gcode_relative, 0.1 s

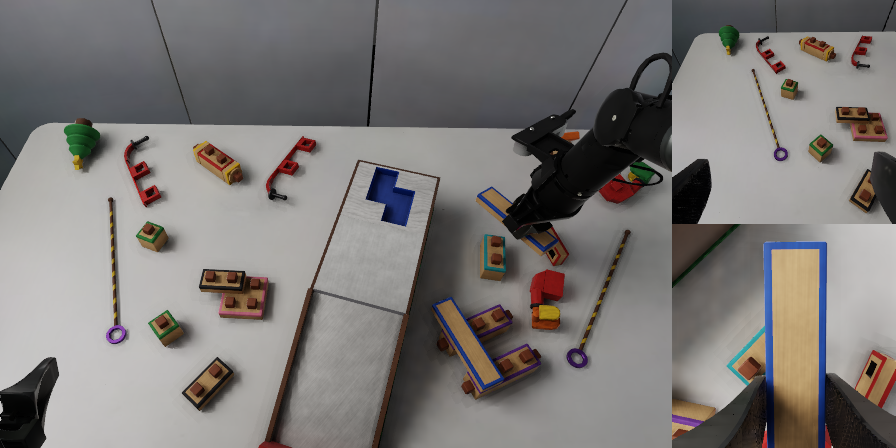R 379 -261 97, 13 17 -98, 56 -82 -7, 31. L 99 308 248, 85 4 -52, 6 -100 3, 94. Camera -35 5 665, 58 1 -81, 1 -100 0

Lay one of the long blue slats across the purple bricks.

T1 G91 G1 X-27.9 Y5.0 Z0.0 A0.3 B1.4 C-1.6 S17.3
